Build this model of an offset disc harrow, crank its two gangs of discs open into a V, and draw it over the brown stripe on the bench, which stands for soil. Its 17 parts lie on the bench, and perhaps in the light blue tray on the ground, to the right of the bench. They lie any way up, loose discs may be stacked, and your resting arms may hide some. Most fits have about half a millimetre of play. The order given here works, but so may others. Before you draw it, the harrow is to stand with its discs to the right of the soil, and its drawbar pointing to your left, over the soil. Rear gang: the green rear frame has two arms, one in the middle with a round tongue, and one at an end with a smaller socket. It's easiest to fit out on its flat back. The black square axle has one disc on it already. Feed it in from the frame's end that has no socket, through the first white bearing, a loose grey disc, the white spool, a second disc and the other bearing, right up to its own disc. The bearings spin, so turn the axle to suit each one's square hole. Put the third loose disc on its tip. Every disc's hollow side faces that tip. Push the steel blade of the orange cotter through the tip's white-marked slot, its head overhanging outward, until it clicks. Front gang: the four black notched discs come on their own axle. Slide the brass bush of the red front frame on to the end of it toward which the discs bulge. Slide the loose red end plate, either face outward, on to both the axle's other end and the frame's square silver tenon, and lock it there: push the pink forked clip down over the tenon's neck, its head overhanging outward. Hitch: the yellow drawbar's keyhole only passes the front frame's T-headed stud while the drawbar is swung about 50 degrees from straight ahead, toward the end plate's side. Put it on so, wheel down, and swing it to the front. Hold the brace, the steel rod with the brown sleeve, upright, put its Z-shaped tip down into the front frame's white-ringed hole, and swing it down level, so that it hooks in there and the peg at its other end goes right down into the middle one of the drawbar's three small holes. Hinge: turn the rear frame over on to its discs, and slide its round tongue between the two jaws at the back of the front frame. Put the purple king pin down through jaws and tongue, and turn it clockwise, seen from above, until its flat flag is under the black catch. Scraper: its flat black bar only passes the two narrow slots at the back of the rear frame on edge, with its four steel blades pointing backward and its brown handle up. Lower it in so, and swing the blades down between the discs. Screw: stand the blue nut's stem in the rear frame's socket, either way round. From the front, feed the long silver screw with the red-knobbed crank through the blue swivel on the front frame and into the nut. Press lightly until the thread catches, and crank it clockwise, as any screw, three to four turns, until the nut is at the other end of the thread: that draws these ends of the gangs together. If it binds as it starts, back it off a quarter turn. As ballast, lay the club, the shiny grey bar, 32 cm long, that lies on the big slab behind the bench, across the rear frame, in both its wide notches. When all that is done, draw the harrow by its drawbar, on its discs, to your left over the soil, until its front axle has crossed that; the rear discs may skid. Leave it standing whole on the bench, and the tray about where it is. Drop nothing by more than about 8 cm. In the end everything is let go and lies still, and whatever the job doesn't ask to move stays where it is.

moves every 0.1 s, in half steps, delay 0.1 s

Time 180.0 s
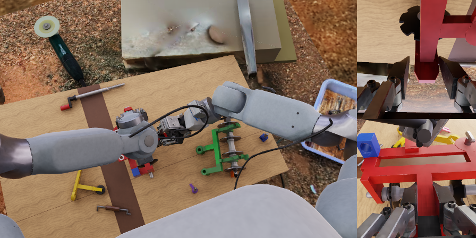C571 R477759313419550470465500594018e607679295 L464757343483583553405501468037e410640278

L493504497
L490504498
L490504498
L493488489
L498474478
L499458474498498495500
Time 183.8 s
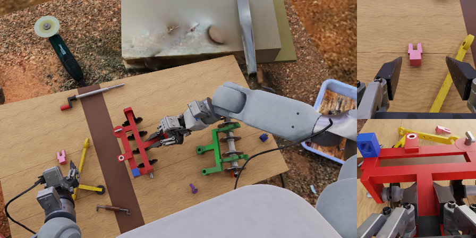C571 R477758313419550470465499594018e607679295 L412763303470565570592502538055e383653202

L494514493
L491506495
L493504495
L493504495
L493504495
L494504493
L494504493
L493504495
L493504495
L493504495
L493504495
L493504495
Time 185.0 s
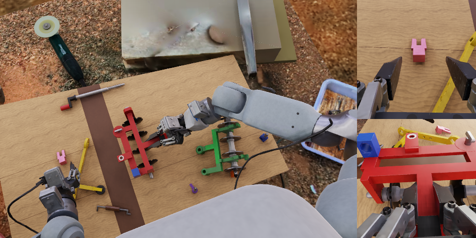C571 R477758313418550470465499594018e607679295 L412764303469566569592502539055e384655203

L497504497
L499502497
hold
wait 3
L497520507501500498484
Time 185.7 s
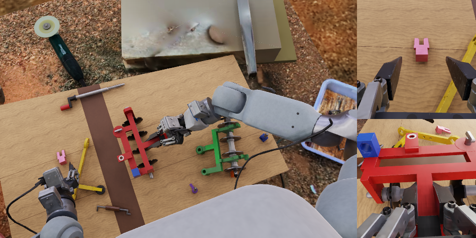C571 R477758313419550470465499594018e607679295 L411765303469566568592503539055e384655203

L493534514503500499484
L491528512502500501488
L492524510502500501491
L493524512502500501494
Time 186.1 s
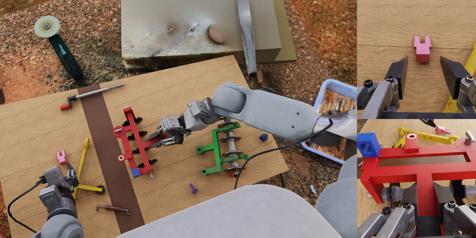C571 R477758313419550470465499594018e607679295 L410769305469565569592502539039e385657205

L494524511
L495516507
L497512507
L498510510
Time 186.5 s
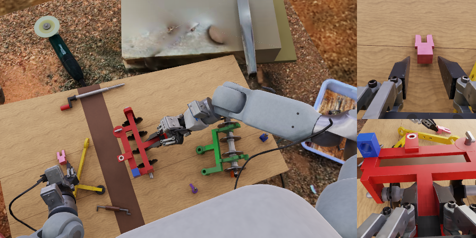C571 R477758313419550470465499594018e607679295 L408773307469565569592502539035e386660206

L497510514
L496508516
L498504512
L498502510
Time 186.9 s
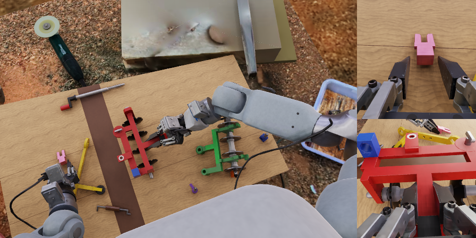C571 R477758313418550470465499594018e607679295 L408775308469565569592502539035e387661207

L498502510
L499500508501500498465
L500498506500500500465
L498498506502500501477
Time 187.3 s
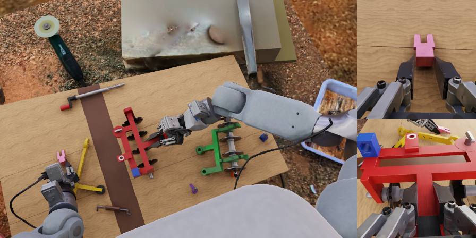C571 R477758313418550470465499594018e607679295 L408776309470566569592502539020e387662208

L498496506502500501481
L500498504502500501481
L503498503500500500481
hold
L501498503
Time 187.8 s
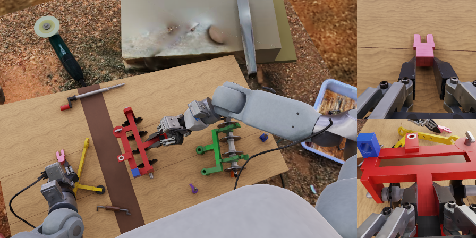C571 R477758313418550470465499594018e607679295 L407776309469565569592502539020e387662208

L500496504
L500496504
L500496504
L500498504
L500498504
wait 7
L502480501502502501490
L503458503
L525450524502524511490
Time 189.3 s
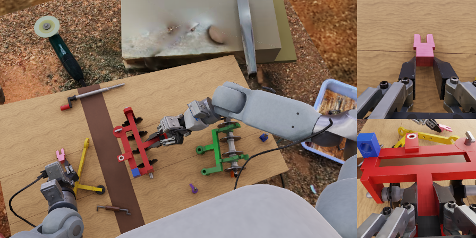C571 R477758313418550470465499594018e607679295 L408773310470565570592502539020e386661208

L547454545504546523490
L560460552505558527490
L560464552504562529490
L558462556506562530490e493484508
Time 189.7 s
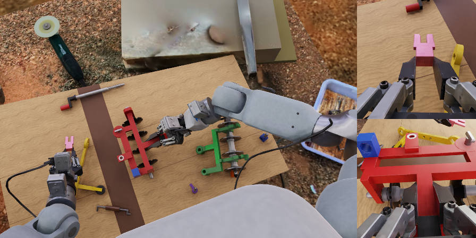C571 R477758313418550470465499594018e607679295 L420763321488558581598520500020e384656209

L554462554505562532490e495486509
L552462556505562532490
L552458562508562531490
L552462560508562531490
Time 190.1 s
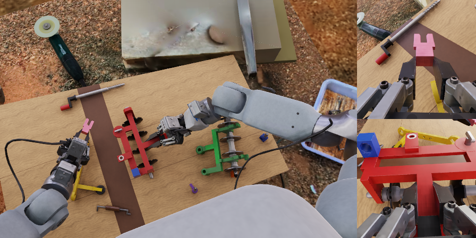C571 R477758313418550470465499594018e607679295 L433755332515554583581542459020e383653214

L555462559505562532490
L554462561505562532490
L555460563507562533490e504490557
L554462561507562533490e508492563
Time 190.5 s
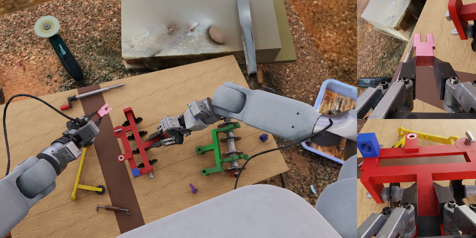C571 R477758313418550470465499594018e607679295 L446748343539557572542558431020e383649225

L553458565508560531490
L547458562507560533490
L544466553506560536490
L534480536503554544490
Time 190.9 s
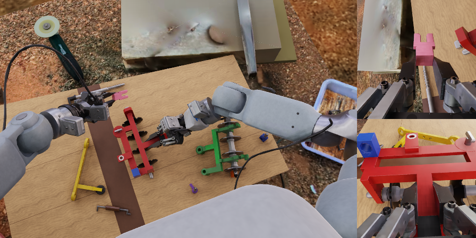C571 R477758313418550470465499594018e607679295 L458740354553566554494566425020e386645241

L525488524501550549490
L518498504499546553490
L509504493500542558490e526472557
L505512476499538559490e526476550
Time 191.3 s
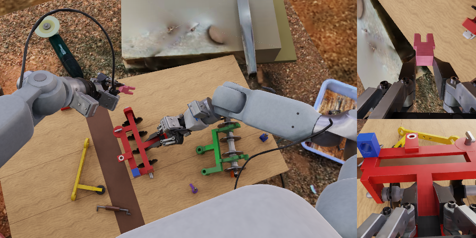C571 R477758313418550470465499594018e607679295 L460740356538584538446553435020e391638257

L512510473501536560490
L509512471500536558490
L509514469499534555490
L501514475499528549490
